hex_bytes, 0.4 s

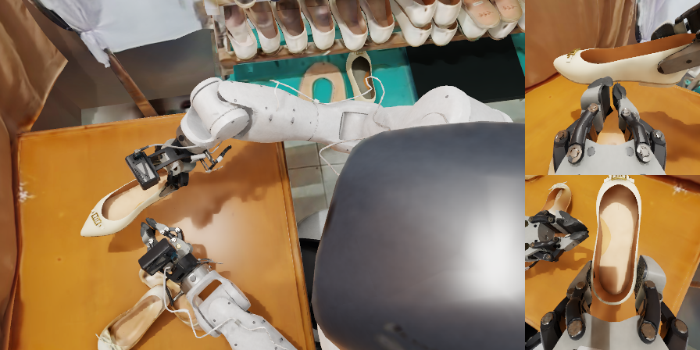R -234 829 198, -63 64 -43, -56 0 83, 59. L -254 858 110, -69 -1 72, 72 0 69, 0. Camera 1030, 0 97 25, 100 0 0

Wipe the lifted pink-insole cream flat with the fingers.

7FF7FC801800800800D7580F80181B800800800FFF
